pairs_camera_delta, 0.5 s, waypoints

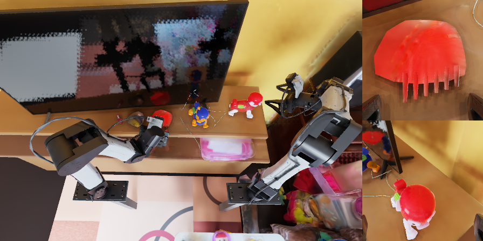R 382 -105 824, -69 -27 67, 64 -67 38, 98. L -109 41 935, 19 -40 90, 96 27 -8, 81. Camera 1015, 1 -47 -88

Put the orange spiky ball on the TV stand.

R: position x=+0 y=+0 z=+0 grip=+1 | L: position x=-39 y=-5 z=-78 rotation rx=-1.0 ry=+1.9 rz=-1.6 grip=+13
